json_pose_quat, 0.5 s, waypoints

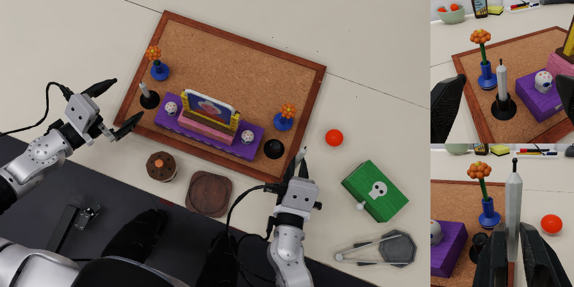R 329 -143 106, 96 16 -22, 16 -99 0, 12. L 317 210 125, 88 -43 -19, -44 -90 -2, 80. Camera 147 -46 849, 21 8 -97, 37 -93 0
{"right": {"position": [0.329, -0.143, 0.106], "rotation": [0.051, -0.779, -0.061, -0.622], "gripper": 0.012}, "left": {"position": [0.317, 0.210, 0.125], "rotation": [0.135, 0.751, -0.182, 0.620], "gripper": 0.080}}

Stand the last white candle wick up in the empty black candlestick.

{"right": {"gripper": 0.008}, "left": {"position": [0.314, 0.214, 0.117], "rotation": [0.139, 0.762, -0.174, 0.608], "gripper": 0.082}}
